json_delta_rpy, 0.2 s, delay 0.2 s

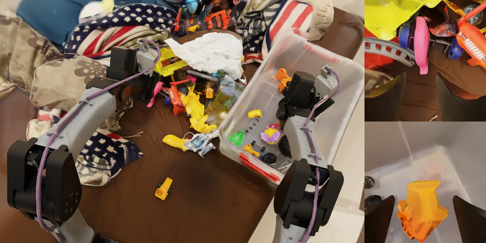R 658 -302 27, 68 -58 -44, -64 -77 2, 81. L 493 239 94, 65 -11 -75, -18 -98 -1, 42. Camera 145 2 770, 38 12 -92, 29 -96 -1

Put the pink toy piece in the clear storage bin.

{"right": {"grip": 0.95}, "left": {"position": {"x": 0.5, "y": 0.5, "z": -0.5}, "grip": 0.47}}
